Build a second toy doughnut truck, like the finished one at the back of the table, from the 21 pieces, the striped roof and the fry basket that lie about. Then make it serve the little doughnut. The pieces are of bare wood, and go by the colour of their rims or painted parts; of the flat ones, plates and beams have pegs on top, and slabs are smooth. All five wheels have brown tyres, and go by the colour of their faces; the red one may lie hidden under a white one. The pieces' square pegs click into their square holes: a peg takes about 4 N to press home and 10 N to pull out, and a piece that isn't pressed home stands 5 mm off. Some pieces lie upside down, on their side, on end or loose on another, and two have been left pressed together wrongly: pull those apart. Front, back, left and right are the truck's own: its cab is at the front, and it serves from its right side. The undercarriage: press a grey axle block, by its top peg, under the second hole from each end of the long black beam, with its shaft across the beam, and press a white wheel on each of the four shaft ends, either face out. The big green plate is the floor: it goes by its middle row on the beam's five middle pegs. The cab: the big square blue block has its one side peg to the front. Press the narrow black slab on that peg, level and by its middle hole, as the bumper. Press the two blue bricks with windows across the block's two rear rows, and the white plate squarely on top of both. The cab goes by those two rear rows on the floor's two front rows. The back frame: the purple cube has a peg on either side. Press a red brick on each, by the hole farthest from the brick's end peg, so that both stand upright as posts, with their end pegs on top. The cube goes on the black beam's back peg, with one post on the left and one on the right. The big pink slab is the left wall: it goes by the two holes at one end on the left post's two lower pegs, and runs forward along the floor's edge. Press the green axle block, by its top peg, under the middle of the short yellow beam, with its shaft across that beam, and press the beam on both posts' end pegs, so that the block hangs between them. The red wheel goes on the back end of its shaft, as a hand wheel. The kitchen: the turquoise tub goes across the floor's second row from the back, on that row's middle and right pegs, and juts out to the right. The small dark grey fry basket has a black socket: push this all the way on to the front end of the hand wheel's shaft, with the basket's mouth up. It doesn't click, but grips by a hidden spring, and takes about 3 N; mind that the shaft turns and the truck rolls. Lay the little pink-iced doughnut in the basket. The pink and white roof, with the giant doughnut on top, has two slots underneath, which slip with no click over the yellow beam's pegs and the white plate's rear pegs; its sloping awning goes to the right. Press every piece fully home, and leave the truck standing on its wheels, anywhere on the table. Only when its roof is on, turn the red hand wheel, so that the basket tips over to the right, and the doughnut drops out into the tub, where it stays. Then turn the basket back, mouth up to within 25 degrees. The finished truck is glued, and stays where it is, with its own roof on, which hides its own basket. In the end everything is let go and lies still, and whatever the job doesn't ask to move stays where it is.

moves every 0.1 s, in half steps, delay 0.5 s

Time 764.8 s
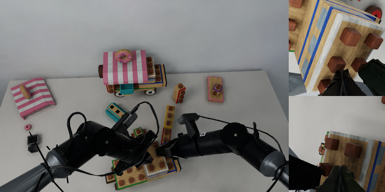C558 R506656298424564509561567542000 L502659293551586507567456560000

R496474492 L494482502
R496480492 L494486504
R496482492 L494488504
R496484492 L494488504
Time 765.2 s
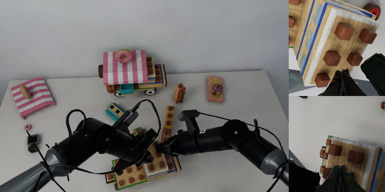C558 R506653300424565510562566543000 L502655293550586506567457560000

R496484492504496502500 L494490504
R496484492 L494490504
R496484492 L494490504
R496486492 L494490504
